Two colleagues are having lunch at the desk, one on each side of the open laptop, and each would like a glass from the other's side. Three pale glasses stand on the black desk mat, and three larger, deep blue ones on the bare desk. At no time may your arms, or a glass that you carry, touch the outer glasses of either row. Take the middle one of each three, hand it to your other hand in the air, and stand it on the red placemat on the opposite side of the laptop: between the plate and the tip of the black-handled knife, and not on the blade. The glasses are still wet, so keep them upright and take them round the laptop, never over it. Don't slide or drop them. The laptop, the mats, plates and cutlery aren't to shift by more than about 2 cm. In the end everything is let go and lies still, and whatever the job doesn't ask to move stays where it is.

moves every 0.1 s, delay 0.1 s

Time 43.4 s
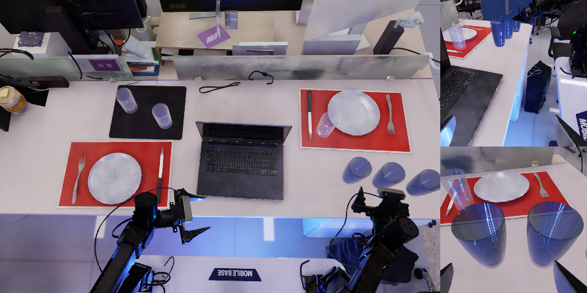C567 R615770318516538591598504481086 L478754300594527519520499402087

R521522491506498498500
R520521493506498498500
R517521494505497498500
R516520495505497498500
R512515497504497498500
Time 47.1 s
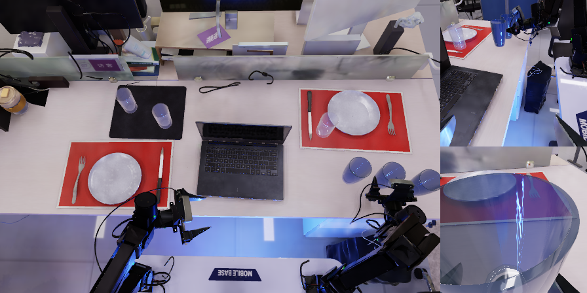C567 R634790336509528596599504489070 L478754300594527519520499402087

R502499500
hold
hold
hold
hold
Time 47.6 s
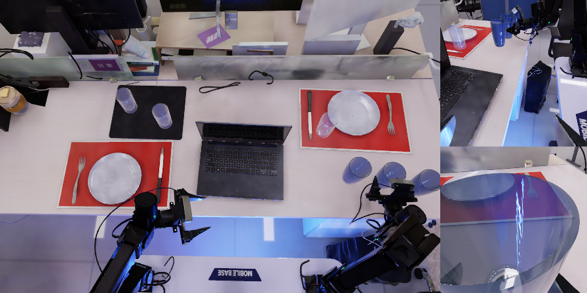C567 R634790336510528595599504488070 L478754300594527519520499402087

hold
R499491499
R499483498
R498478483
R496480468
R492483456
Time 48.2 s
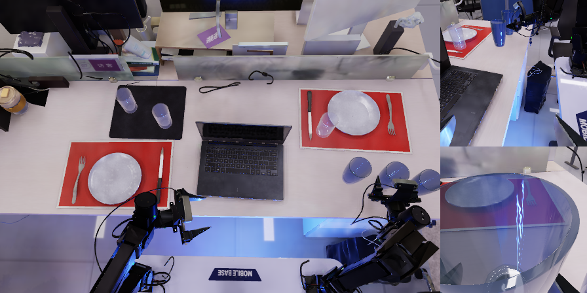C567 R634784333511528595599503487070 L478754300594527519520499402087

R487485453500496502490
R466489462500490502490
R448493471500485502490
R432496482501480502490
R428497486501479502490
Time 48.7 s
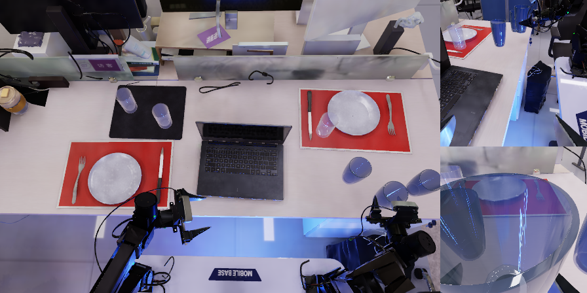C567 R622776315503528596600503496070 L478754300594527519520499402087

R428497488500479502490
R428498488500478502490
R427499487500477503490
R427498487499477504490
R427497486499475504490
